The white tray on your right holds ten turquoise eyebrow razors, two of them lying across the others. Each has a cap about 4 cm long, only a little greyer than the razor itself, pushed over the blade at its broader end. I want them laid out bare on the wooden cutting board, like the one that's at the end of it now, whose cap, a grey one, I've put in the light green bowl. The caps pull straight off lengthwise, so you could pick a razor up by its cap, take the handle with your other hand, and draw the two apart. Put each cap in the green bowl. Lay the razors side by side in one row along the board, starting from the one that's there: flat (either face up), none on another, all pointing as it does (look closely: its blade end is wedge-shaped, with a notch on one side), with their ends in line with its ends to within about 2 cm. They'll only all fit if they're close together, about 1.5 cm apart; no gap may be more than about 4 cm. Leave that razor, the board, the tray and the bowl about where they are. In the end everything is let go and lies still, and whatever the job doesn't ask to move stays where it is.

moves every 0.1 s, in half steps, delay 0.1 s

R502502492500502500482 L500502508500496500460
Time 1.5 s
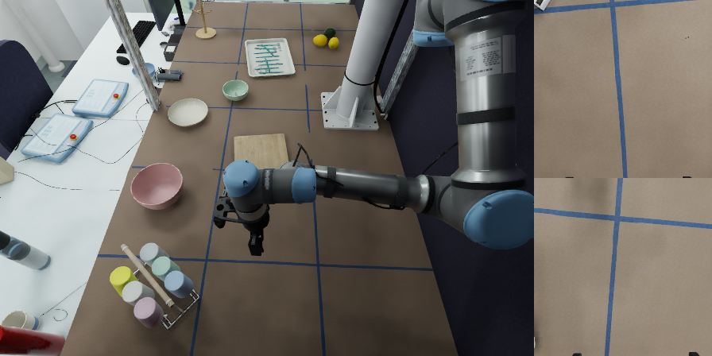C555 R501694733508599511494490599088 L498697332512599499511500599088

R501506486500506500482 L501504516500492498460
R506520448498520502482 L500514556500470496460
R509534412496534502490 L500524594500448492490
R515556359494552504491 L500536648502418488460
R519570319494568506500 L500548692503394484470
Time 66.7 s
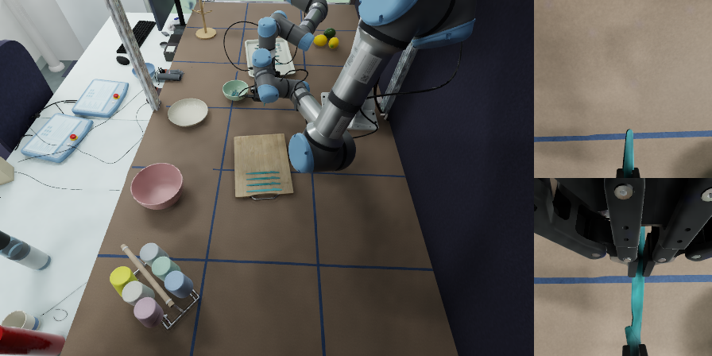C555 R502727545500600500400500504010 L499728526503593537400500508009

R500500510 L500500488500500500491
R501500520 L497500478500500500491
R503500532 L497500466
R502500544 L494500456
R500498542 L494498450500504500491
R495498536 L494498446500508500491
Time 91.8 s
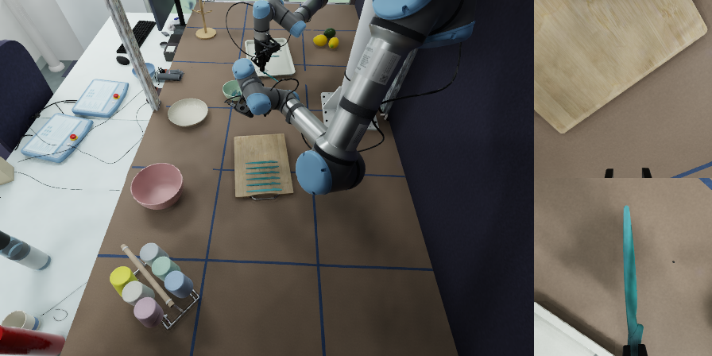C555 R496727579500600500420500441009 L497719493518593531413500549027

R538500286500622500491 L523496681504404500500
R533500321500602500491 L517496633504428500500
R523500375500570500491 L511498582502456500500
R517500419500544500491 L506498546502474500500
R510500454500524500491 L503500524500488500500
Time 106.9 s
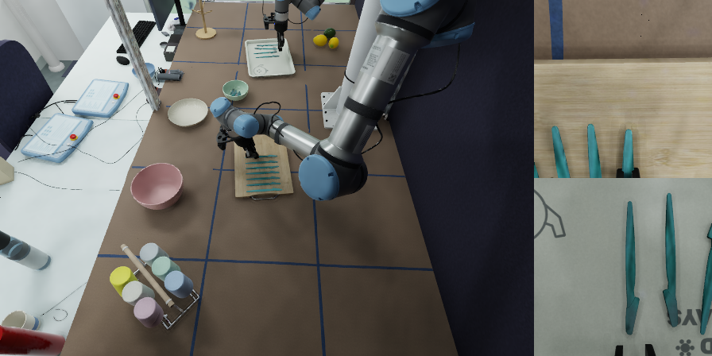C555 R521737648500600500488500599021 L490742446537593503493500600009

R472556495 L500498500500500500507
R472558495 L502480500
R474554495 L502462500
R482540497 L502436498
R488528498 L500414498
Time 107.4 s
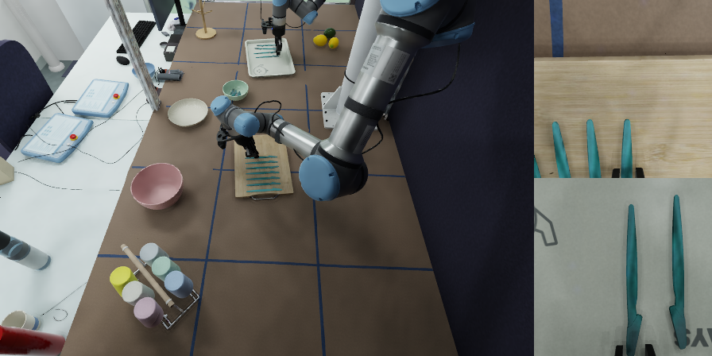C555 R518744648500600500488500599021 L490740447537593503493500600016

R494516498 L500420498
R496510500 L500432498
R498506500 L500454498
L500474498
L500486498
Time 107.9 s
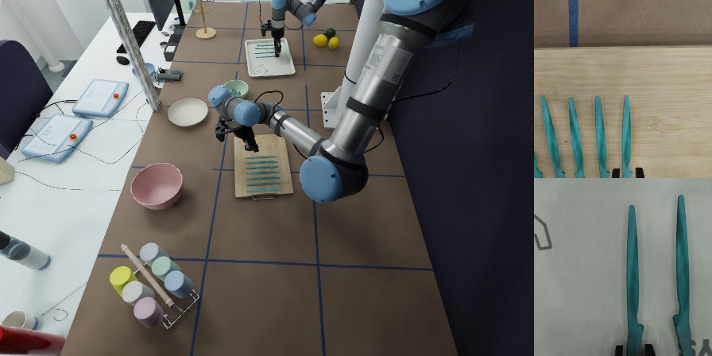C555 R517746648500600500488500599021 L490730446537593503493500600016

L500494498
L498496498
hold
hold
hold
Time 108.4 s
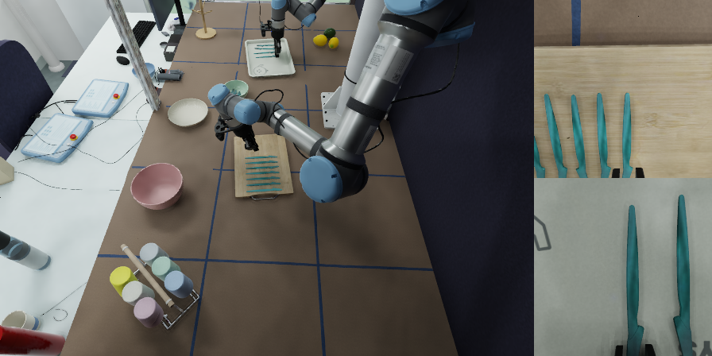C555 R517746648500600500488500599021 L490728446537593503493500600016

hold
hold
hold
R500498500500500500478 L500502502500500500511
R500498500500500500478 L500502500500500500511
R500498500500500500478 L500502500500500500511
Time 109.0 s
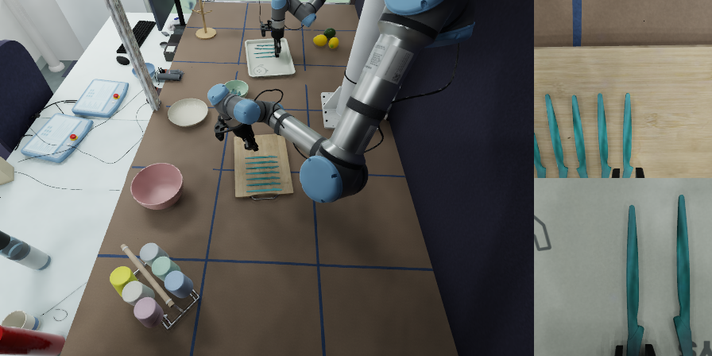C555 R517746648500600500488500599021 L490728446537593503493500600016

L502500500500500502511
R500490500500500500487 L502500502
R500480500500500500490
R500440500500498500490 L502488502
R500404500500498500490 L504478502500498500500
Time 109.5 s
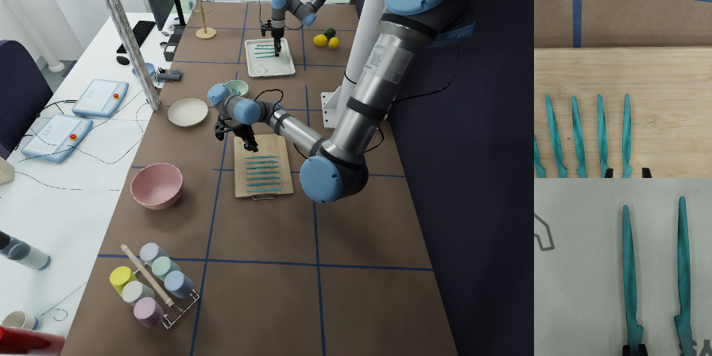C555 R517745647500600500488500599010 L490728446536593503493500600027

R495388478500490500490 L507452524500486498500
R492382456500482500490 L508428546500472498500
R486410402500462500490 L514432600500440498500
R478438355500442500490 L520444649500414500500
R470462307498424500490 L525464687500392500500
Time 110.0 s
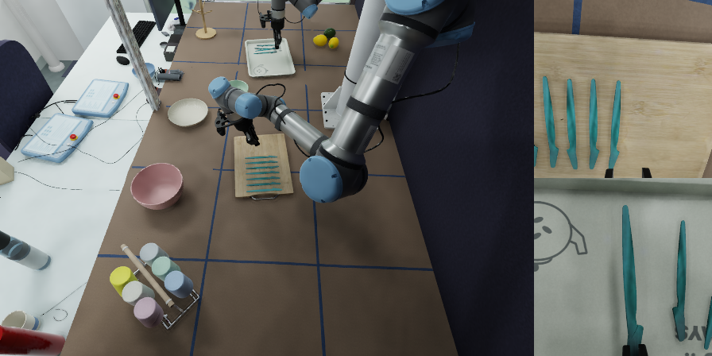C555 R516731642500600500480500598010 L491721452536593507481500598027

R478482339498436500490 L526480665500408500500
R475490319498430500490 L529488679502400498500
R483496367500448500490 L524492643502420498500
R480498341500438500490 L527496667502406498500
R475500317500430500490 L529498689502392498500
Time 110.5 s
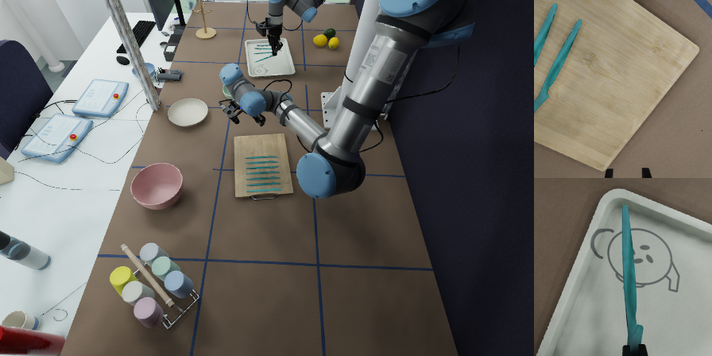C555 R512727617500600500448500586010 L494718477528593523437500577027

R470502285500416500490 L532500715502376498500
R467502261500408500490 L533498733502366500500
R466500247500402500490 L530498715502376500500
R464500241500400500490 L528496695504388500500
R466500245500400500490 L522494645504418500500
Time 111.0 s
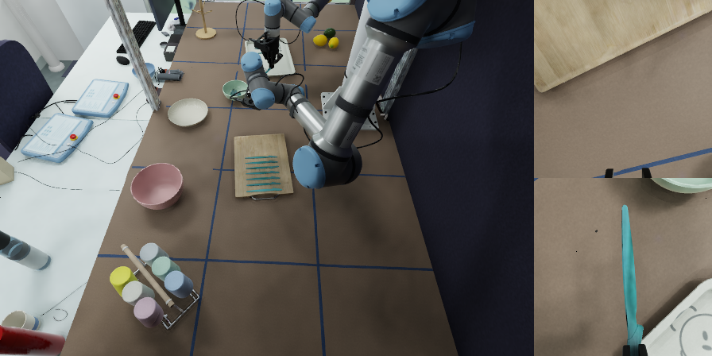C555 R507727585500600500417500556010 L498719505510593534405500530027

R466498251500404500490 L516494597504446500500
R474498291500418500490 L510496556502470500500
R479498329500434500490 L505498530502484500500
R485498384500456500490 L503498516500494500500
R491500428500472500490 L500498508
